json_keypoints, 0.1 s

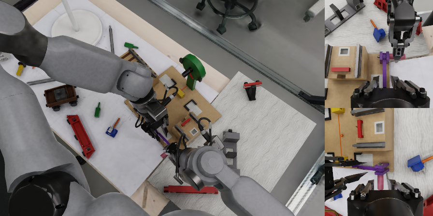R 273 165 51, 3 44 -90, -15 -88 -44, 31. L 308 214 40, -5 -37 -93, -99 16 -1, 25. Camera 91 35 1016, 29 24 -93, 64 -77 0
{"right": {"points": [269.8, 112.7, 158.3, 277.4, 188.1, 61.9, 269.5, 142.9, 39.5]}, "left": {"points": [313.6, 258.7, 151.3, 285.3, 217.6, 39.9, 330.0, 210.5, 40.4]}}

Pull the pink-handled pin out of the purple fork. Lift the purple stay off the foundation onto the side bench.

{"right": {"points": [269.0, 114.2, 158.2, 275.8, 187.6, 60.8, 268.6, 146.7, 40.5]}, "left": {"points": [314.9, 258.6, 150.4, 288.9, 217.2, 38.9, 329.3, 210.8, 39.4]}}
